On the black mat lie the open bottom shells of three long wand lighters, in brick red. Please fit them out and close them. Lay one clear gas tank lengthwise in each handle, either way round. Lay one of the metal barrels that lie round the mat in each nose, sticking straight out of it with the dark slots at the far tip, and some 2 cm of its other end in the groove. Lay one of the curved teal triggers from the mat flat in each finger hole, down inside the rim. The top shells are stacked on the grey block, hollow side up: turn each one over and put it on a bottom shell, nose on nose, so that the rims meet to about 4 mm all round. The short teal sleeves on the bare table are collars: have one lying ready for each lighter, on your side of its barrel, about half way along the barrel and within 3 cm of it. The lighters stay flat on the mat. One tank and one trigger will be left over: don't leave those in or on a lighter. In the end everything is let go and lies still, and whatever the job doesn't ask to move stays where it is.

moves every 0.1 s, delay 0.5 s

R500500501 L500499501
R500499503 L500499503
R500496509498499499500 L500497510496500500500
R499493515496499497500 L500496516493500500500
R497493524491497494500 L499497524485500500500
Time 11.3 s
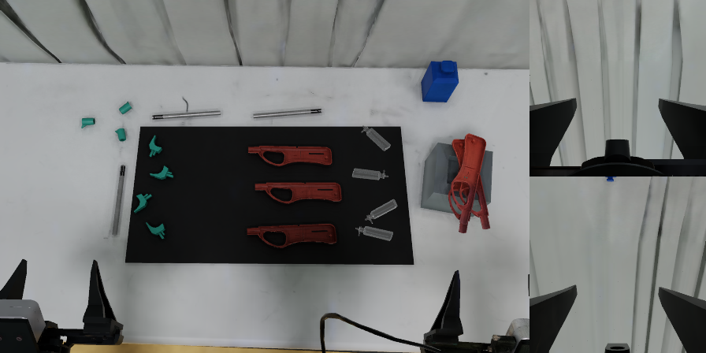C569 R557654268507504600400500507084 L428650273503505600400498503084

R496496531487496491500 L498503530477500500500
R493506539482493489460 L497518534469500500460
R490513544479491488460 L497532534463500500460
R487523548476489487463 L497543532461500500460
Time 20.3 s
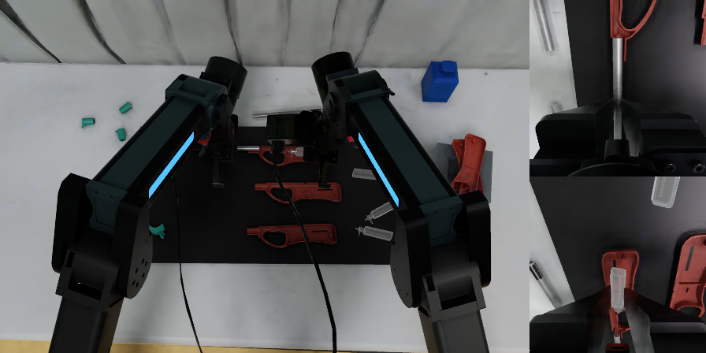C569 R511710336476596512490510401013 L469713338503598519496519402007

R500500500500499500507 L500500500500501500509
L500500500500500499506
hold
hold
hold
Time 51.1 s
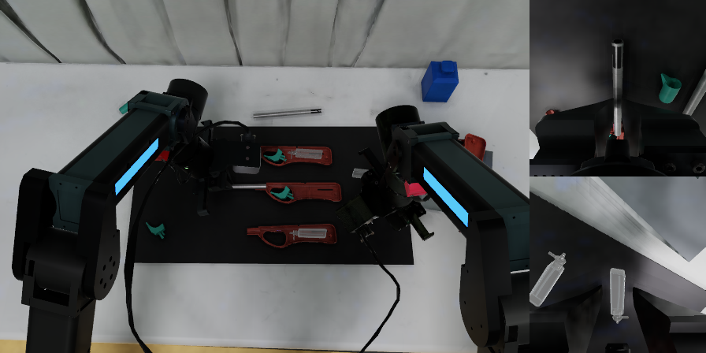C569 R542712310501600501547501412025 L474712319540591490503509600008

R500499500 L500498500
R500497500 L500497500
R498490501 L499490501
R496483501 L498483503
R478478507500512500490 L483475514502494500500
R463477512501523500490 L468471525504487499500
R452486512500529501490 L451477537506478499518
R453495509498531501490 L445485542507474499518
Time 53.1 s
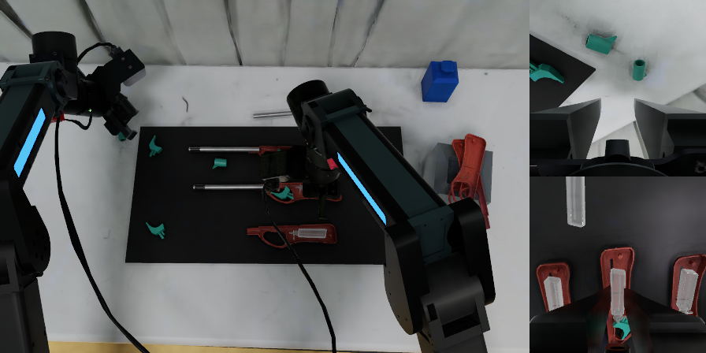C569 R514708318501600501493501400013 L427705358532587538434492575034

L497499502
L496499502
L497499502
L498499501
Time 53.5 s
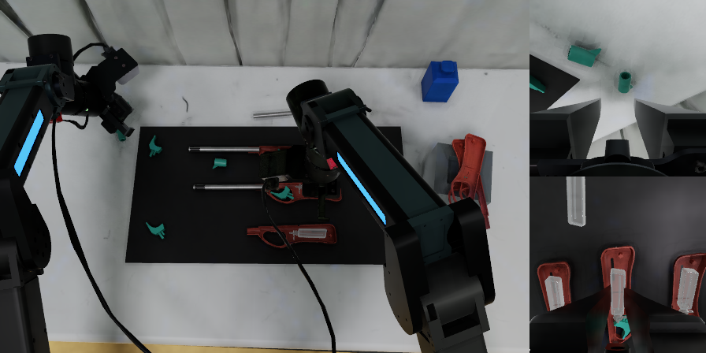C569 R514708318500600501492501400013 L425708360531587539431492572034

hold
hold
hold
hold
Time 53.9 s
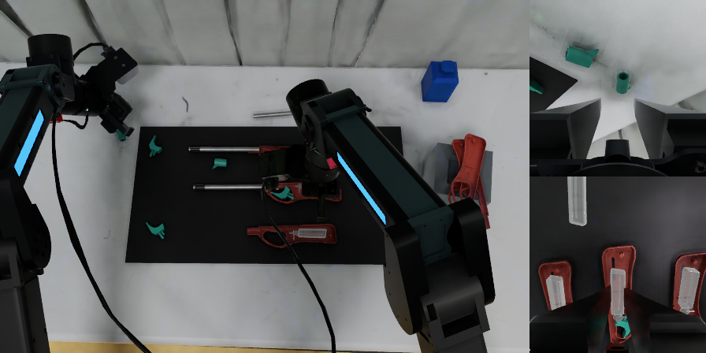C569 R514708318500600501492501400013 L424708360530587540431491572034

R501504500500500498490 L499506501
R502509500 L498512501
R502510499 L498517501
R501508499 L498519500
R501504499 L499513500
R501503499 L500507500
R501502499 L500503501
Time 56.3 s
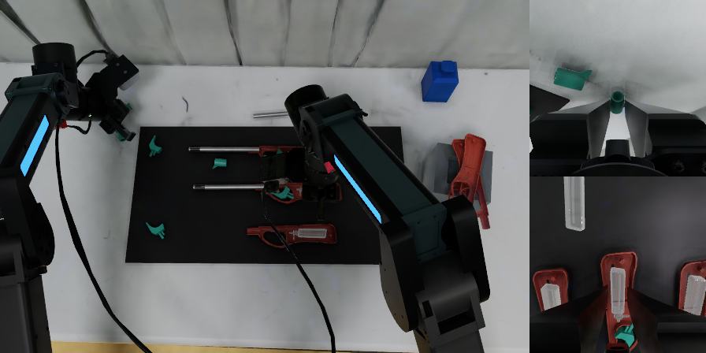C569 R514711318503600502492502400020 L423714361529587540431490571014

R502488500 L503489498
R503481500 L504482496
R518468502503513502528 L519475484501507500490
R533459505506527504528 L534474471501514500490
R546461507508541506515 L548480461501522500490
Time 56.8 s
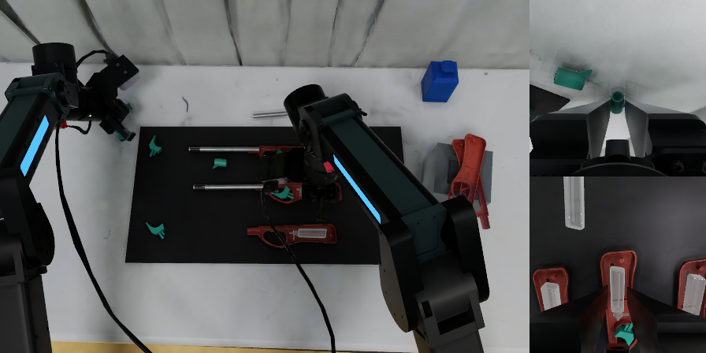C569 R514711318503600501492502400019 L423714361530587540431490571014

R548468507510547508500 L557488456502527500490
R547473507511549508500 L559496453502528500490
R548474509512550508500 L558499453502528500490
R550475509512550508500 L556502454503527499490
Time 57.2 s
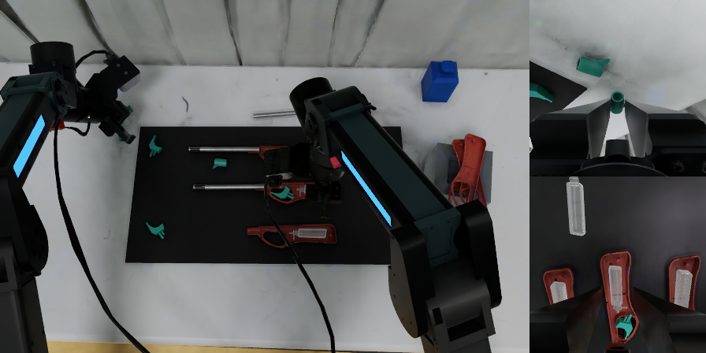C569 R518703317503600502483503402038 L426708355531587538434492574014

R553477509512550508500 L555505454502526499490
R554479509512550508500 L550509459502524499490
R555480510512550507500 L546511463502521499490
R551484509511546506500 L529510477502514499490
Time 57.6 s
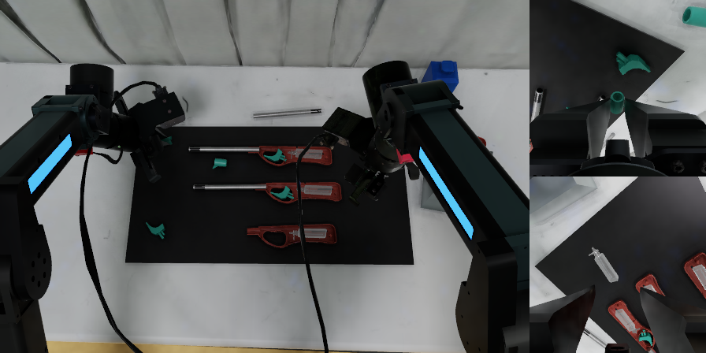C569 R537692317500599513431509428046 L448706336542587524462493592014

R547488508510543505500 L516508490502507499490
R532496506508529503500 L505504500
R520501505506517501500 L502502499
R509500504504507500500
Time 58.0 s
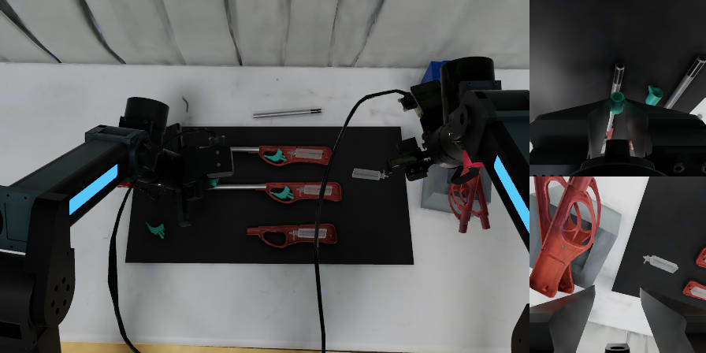C569 R557685318503597524401507485046 L468710318548587510493493599014

R504497504503503499500
R503497503
R503497503
R503497503
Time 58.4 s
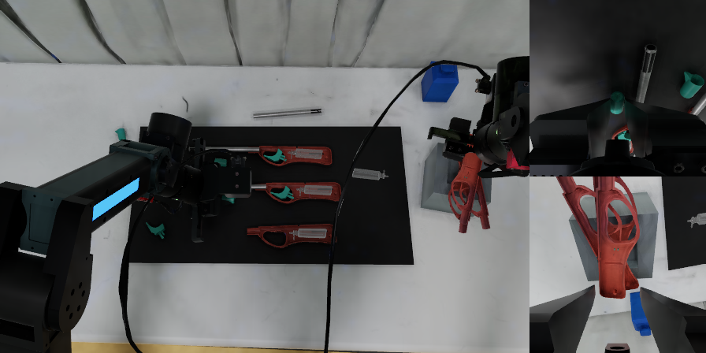C569 R571683319510595529405501531046 L474713314550586507502491600014

R503496503
R502497502
R501497502
R501498501
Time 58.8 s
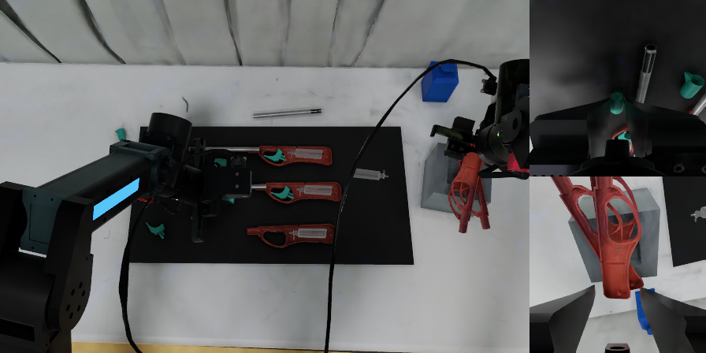C569 R571684320511595530406499535046 L474713314550586507502491600014

hold
hold
hold
hold
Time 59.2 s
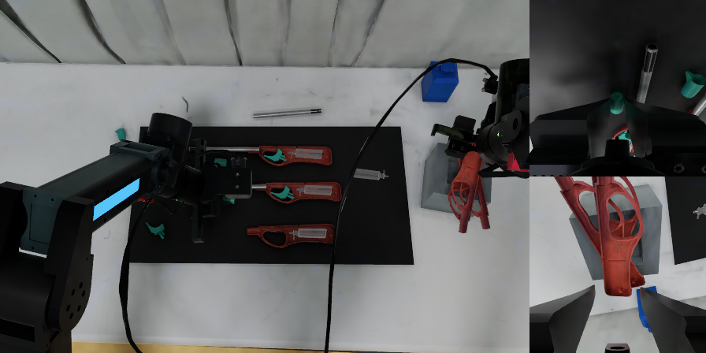C569 R572684320512594531406500535046 L474713313550586507502491600014

L500500500500500500514
L500500500500500500509
L500500500500500500505
hold
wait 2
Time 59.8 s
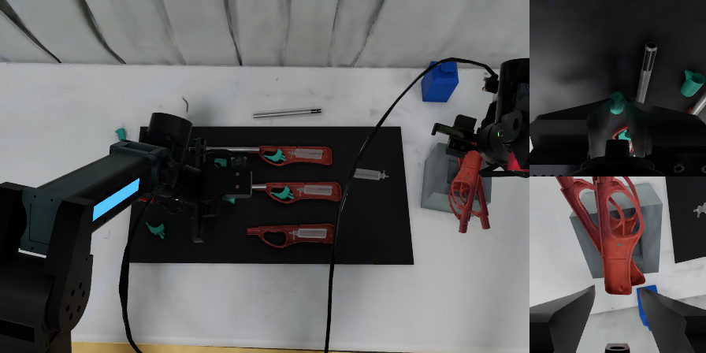C569 R572683320512594531406500535046 L474712313550586507502491600017

L500499500
L500497499
L501490500
L502484501
L513478519503499498500
L525475537507499496500
L533484551510498494494
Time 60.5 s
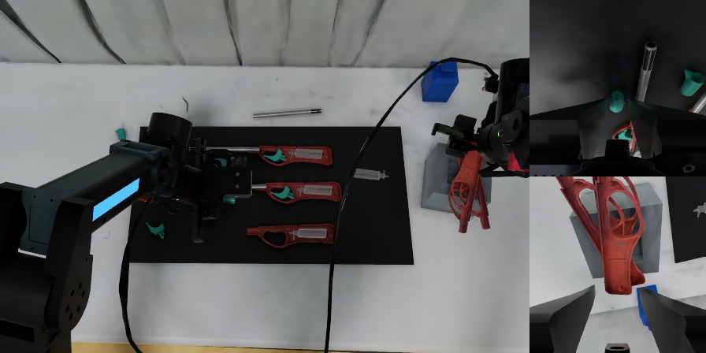C569 R572683320512594531406500535046 L474712314550586507502491600023

L536495553509497493494
L536504556508496493500
L536505558509496493500
L528509550508497494500
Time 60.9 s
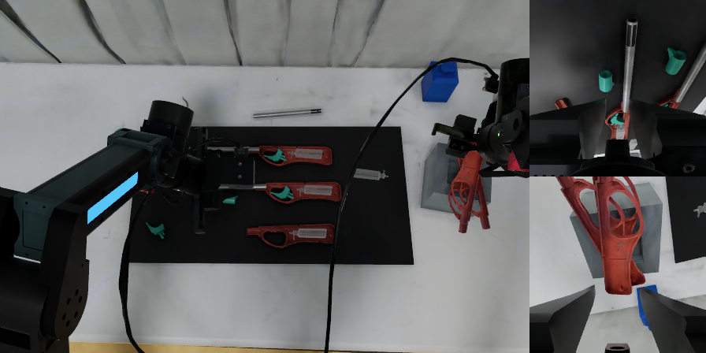C569 R572683320512594531406500535046 L477705318551585510502487599023

L523513541506497495500
L513514526503498497500
L505513513
L501508505
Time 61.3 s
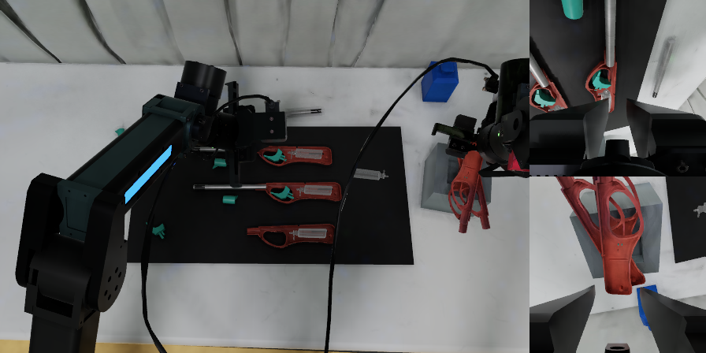C569 R572683320512594531406500535046 L494702342559577524498472596018

L499505502
L499504501
L499504501
L499504501
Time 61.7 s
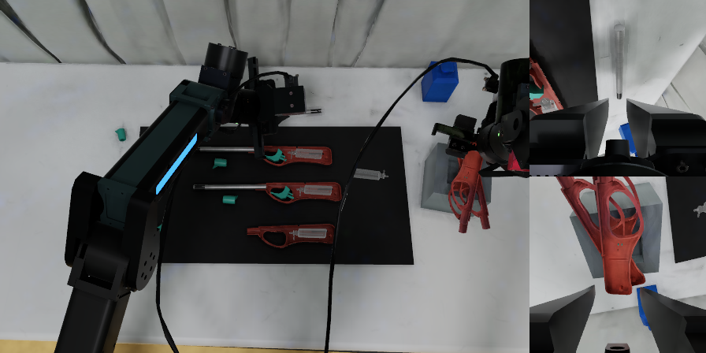C569 R572683320512594531406500535046 L500706353562573529495466594018

L499504501
L499503502
L499501502
hold
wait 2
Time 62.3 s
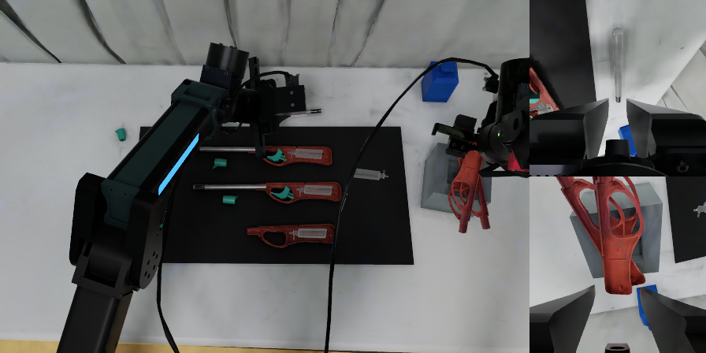C569 R572683320512594531406500535046 L500707354562573529495467594018

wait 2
L500507502
L500513505
L499516505
L498515504
L499510502
L500506500
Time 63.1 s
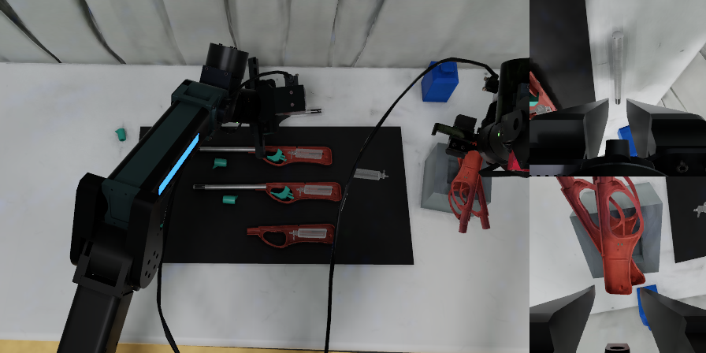C569 R572683320512594531406500535046 L500708354562572530495466594018

L500503499
L500503498
L500503497
L500503497
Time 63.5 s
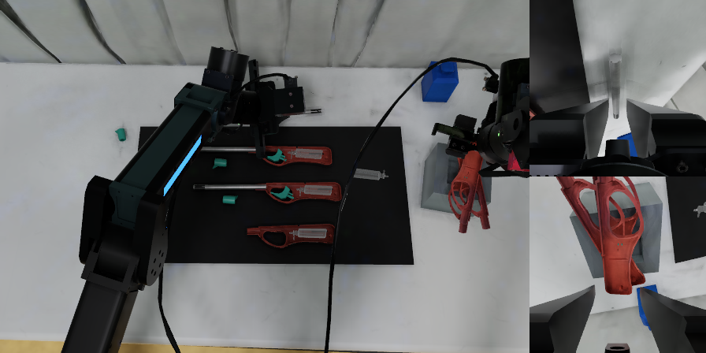C569 R572683320512594531406500535046 L500713356562572530494466594018

L500503497
L500503497
L500503498
L499503498
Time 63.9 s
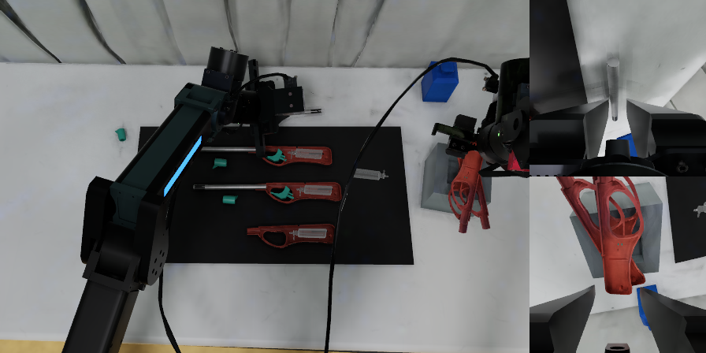C569 R572683320512594531406500535046 L500713357562572530494466594018

L499502498
L500502499
L500502499
L499502499
hold
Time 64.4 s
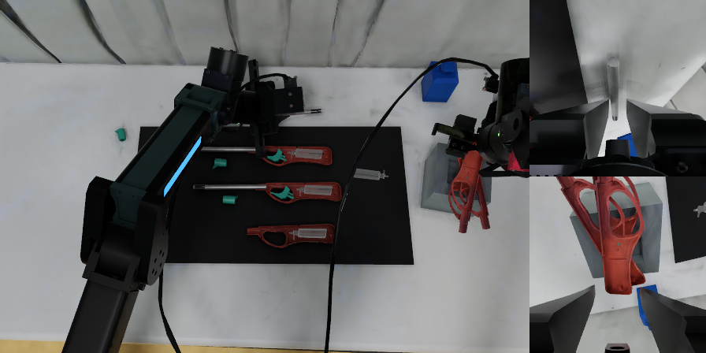C569 R572683320512594531406500535046 L500713357563572530494466594017

hold
hold
hold
L500501499500500500483
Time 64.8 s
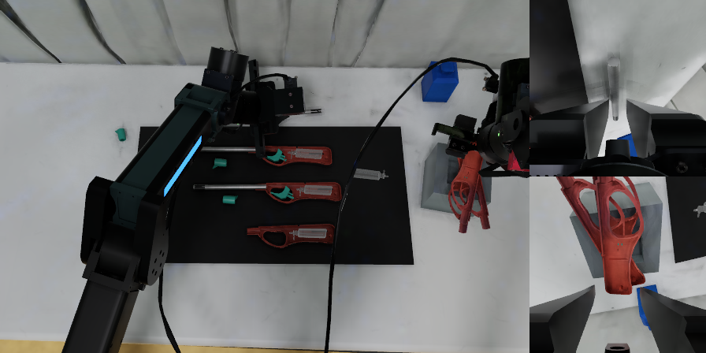C569 R572683320512594531406500535046 L500713357562572530494466594017

L500501500500500500483
L499500502501499501494
L499500502501499501493
L499500501500499501493
L499498500
L500497500
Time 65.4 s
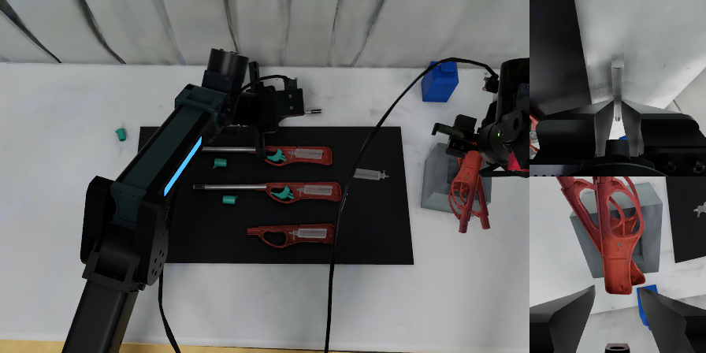C569 R572683320512594531406500535046 L500713356563572529495466594007

L499489496
L499482492
L497478489501493498493
L498475488502486495493
L498472490505475492493
L497471491506466490493
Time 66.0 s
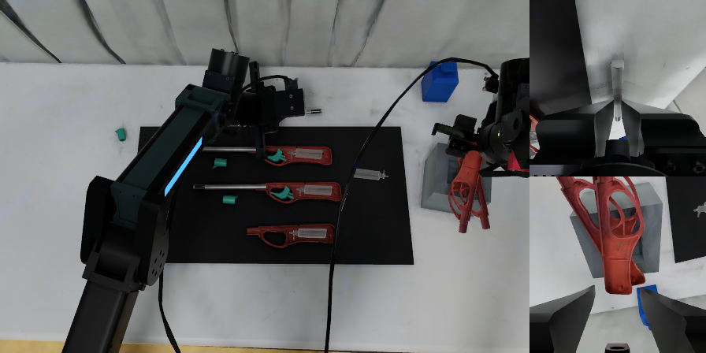C569 R572683320512594531406500535046 L500713356562573530494466594007

L494473490507458488493
L494473488507453487493
L492474488507451486493
L490475487507450485493
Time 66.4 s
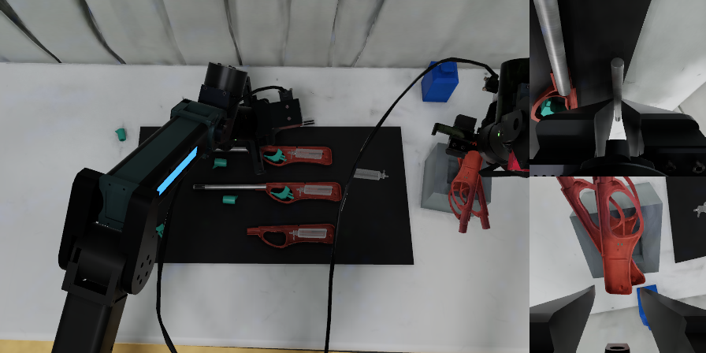C569 R572683320512594531406500535046 L496712348556576534483470594007

L489478485506451485493
L486481484506450486493
L487484483505453487493
L487487482504456488493
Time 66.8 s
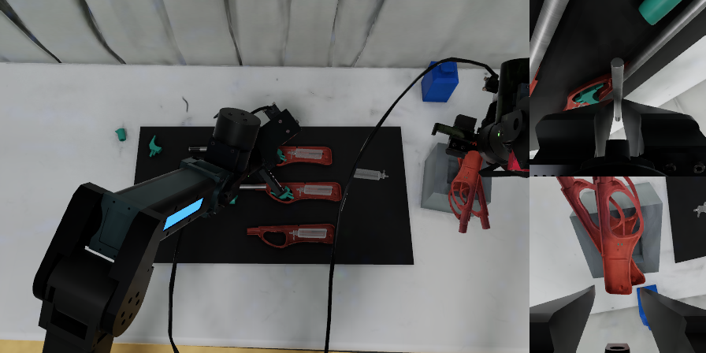C569 R572683320512594531406500535046 L491708338530571564431470565007

L487488483504460489493
L487491483504462490493
L488495482503464491493
L488496481503465491493
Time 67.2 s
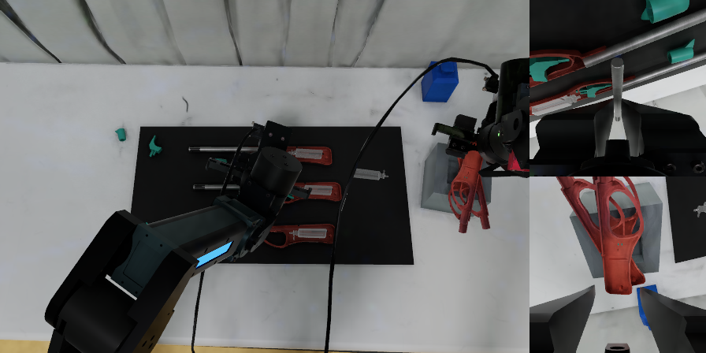C569 R572683320512594531406500535046 L486705329494567574404477513007

L488495481503465492493
L488496480503465493493
L487497478503464493493
L486498476502463493493
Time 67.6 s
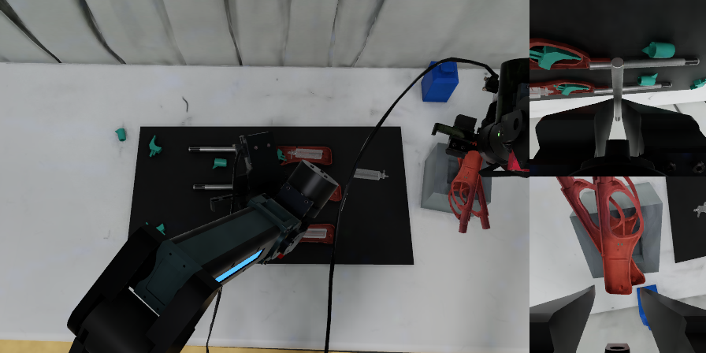C569 R572683320512594531406500535046 L481704322466567566407486466007

L486500473502459491493
L485501470501455491493
L484503470501456491493
L485505471500458492493
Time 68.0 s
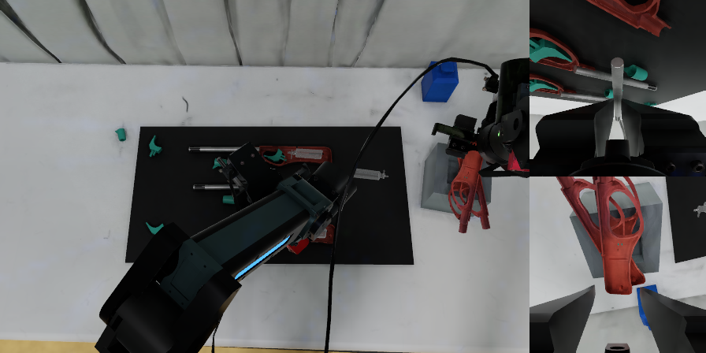C569 R572683320512594531406500535046 L477704316448569551425492434007

L492506480501471494493
L496506487501482497493
L500502494501492498493
L501498497500496499493
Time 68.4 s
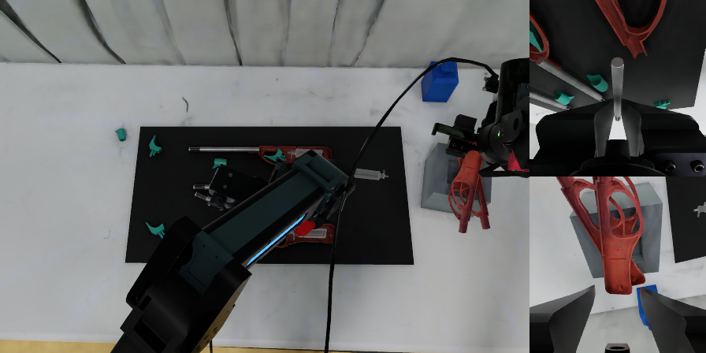C569 R572683320512594531406500535046 L472705306436574521466498406007

L501496499
L500496499
L500496499
L501496499
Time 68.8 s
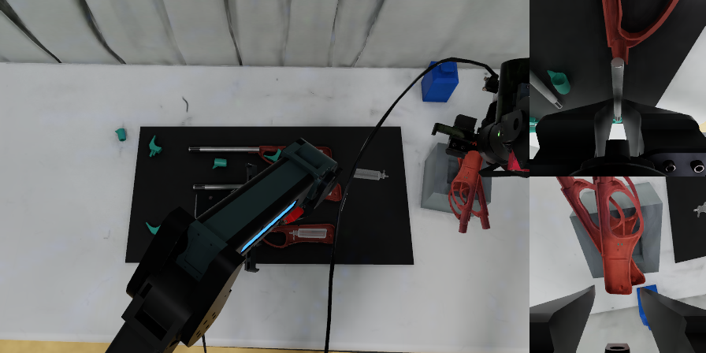C569 R572683320512594531406500535046 L469709299436577501498500400007

L500496500
L500497501
L500497501
L501498501
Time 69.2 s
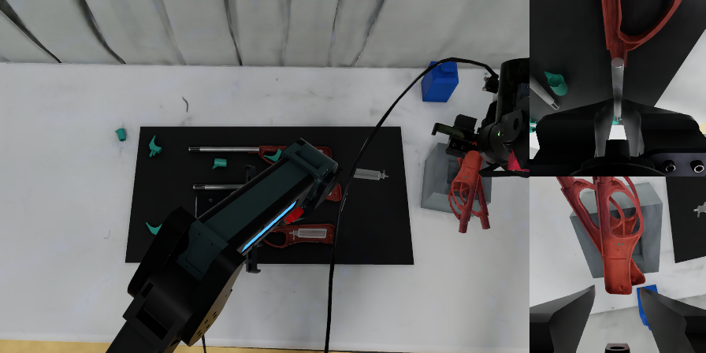C569 R572683320512594531406500535046 L469709299436577500500500400007

hold
hold
hold
hold
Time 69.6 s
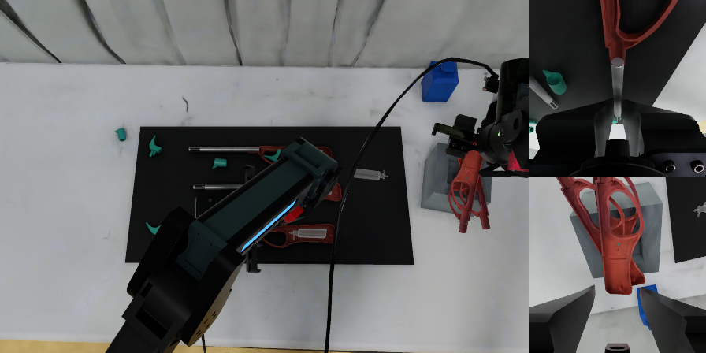C569 R572683320512594531406500535046 L469709299437577499501500400007

L499505499
L499509499
L500510500
L500509501
L500507501
L500505501
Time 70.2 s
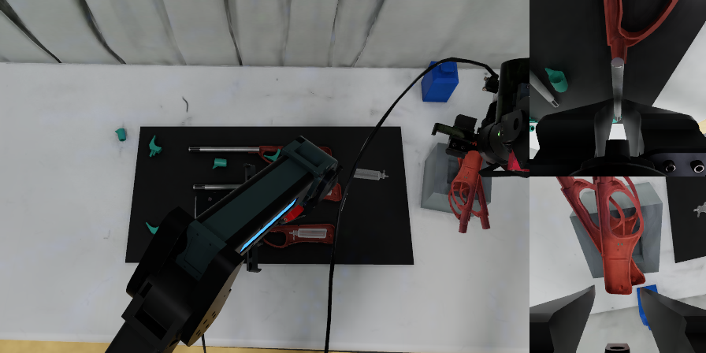C569 R572683320512594531406500535046 L469708299437577499501500400007

L500503500
L500503500
L500503500
hold
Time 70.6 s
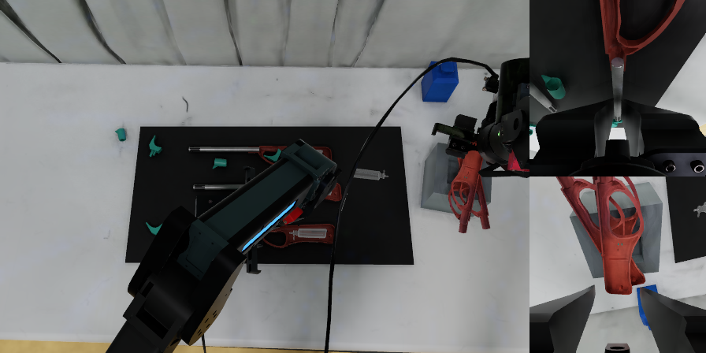C569 R572683320512594531406500535046 L468711299437578499501500400007

hold
hold
L500500500500500501514
L500500500500500501509
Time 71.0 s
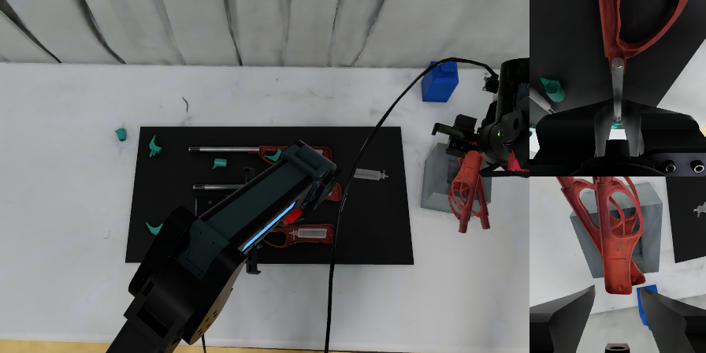C569 R572683320512594531406500535046 L469711299437578499501500400007

L500499500500500501506
hold
hold
hold
L500498500
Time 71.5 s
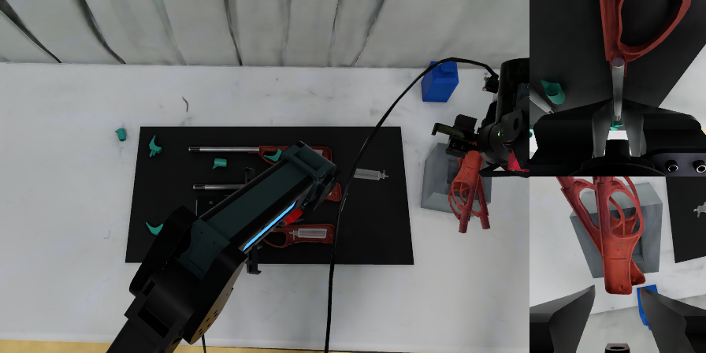C569 R572683320512594531406500535046 L469712299437578499501500400013

L500496500
L496488501497502498500
L492480501494503496500
L484480502483509487525
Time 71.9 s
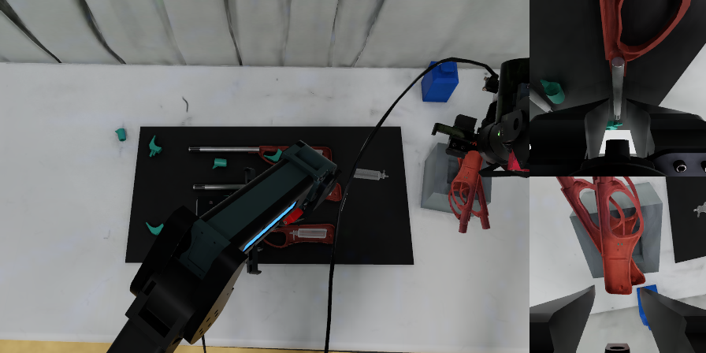C569 R572683320512594531406500535046 L469711299437577499501500400017

L477485500473514479525
L475492501472519472514
L476495502475522469500
L479498503482525467500
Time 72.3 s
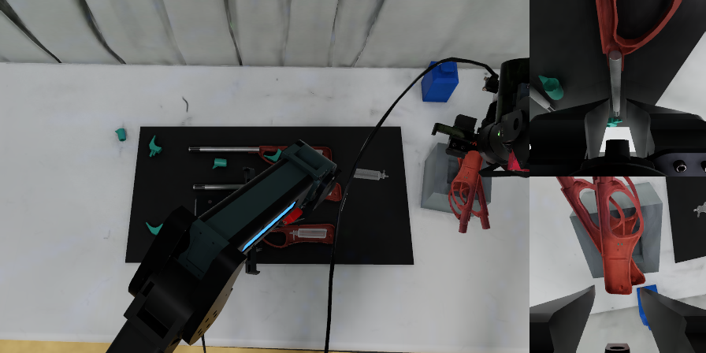C569 R572683320512594531406500535046 L468709299437577499500498400017

L479499503487527465500
L479500505494528465500
L479500507499529465500
L481502508504527468500
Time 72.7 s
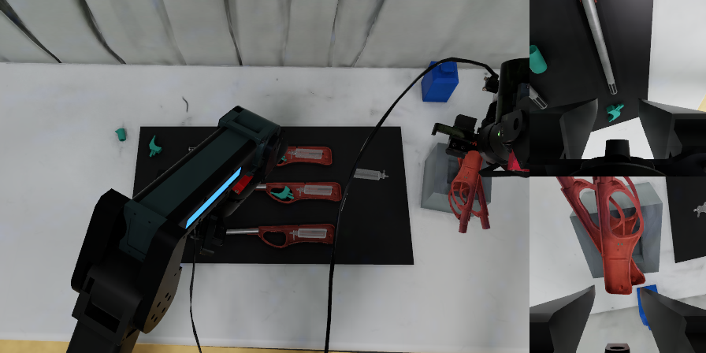C569 R572683320512594531406500535046 L456704299460589479477468408041

L483504509507526470500
L491506509508519479500
L497506508507512487500
L501503507506506493500
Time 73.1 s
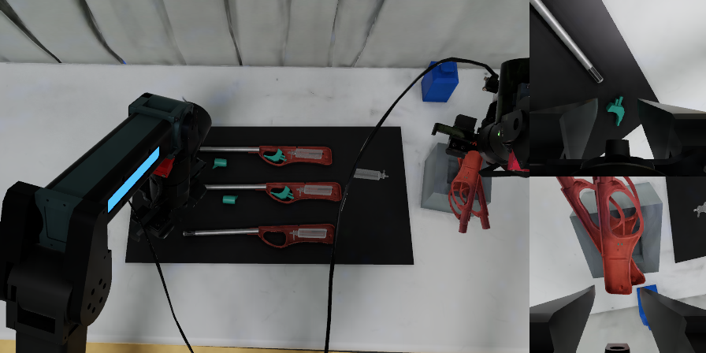C569 R572683320512594531406500535046 L446705299492596473438474426041

L504499507504503496500
L503498507504501498500
L503498506503501498500
L503498506503501498500
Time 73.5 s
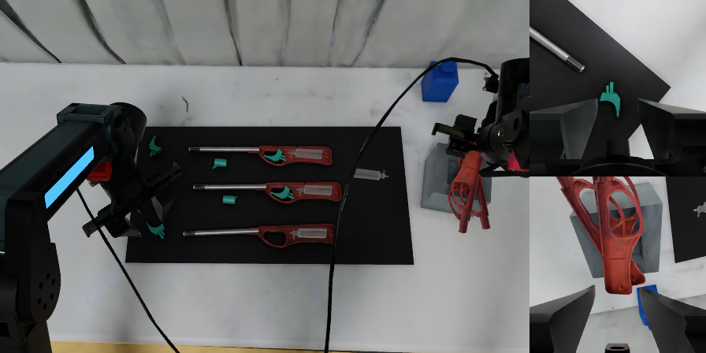C569 R572683320512594531406500535046 L439707300511596476420494440041

L503498506503501498500
L502498505
L501499503
hold
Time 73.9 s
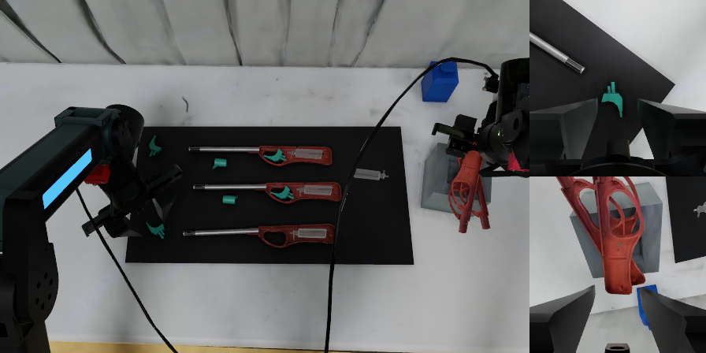C569 R572683320512594531406500535046 L440708301513596477418498443041

hold
hold
hold
L500506500
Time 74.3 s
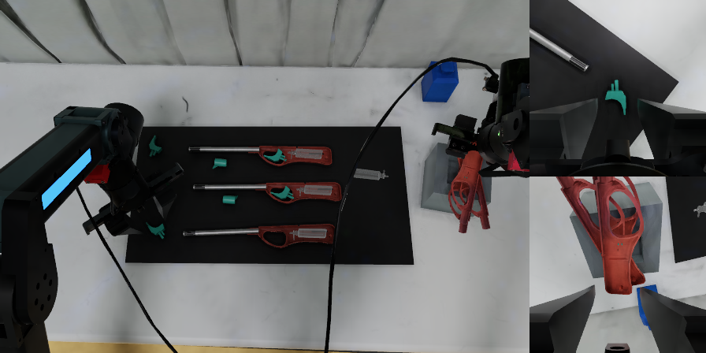C569 R572683320512594531406500535046 L440708302515597479417500444041

L500513500
L500517499
L500517499
L500511500
L500507500
L500504499
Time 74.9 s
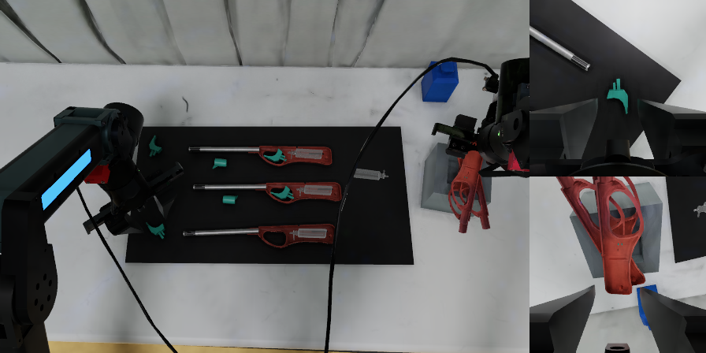C569 R572683320512594531406500535046 L441709302515597480417501444041

L500504499
L500503498
L500503498
L500502499
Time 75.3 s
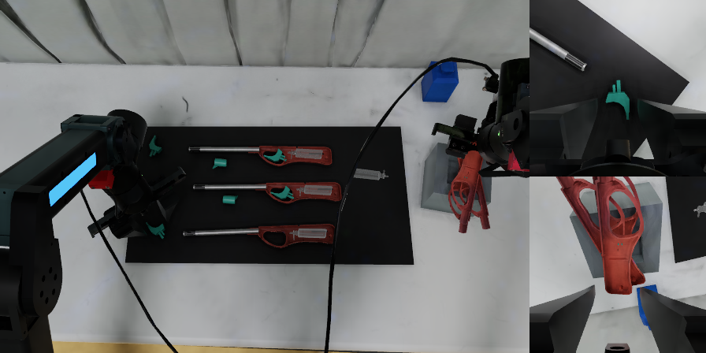C569 R572683320512594531406500535046 L441713302515597480417501444041

hold
hold
hold
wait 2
L500500499500500500471
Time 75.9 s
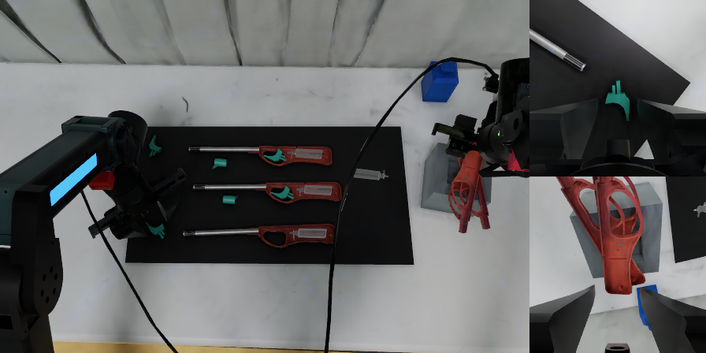C569 R572683320512594531406500535046 L441714302515597480417501444041

L500500499500500500471
L500500500500500500483
L500500500500500500490
L500500500500500500490
L500500500500500500490
